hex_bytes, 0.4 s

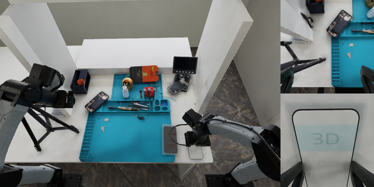R 254 891 295, 1 100 -3, 100 -1 0, 68. L -352 612 393, -2 90 44, 100 3 -1, 98. Camera 907, -2 82 57, 100 3 0

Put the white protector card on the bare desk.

8048038028008008005BD800800800800800800000
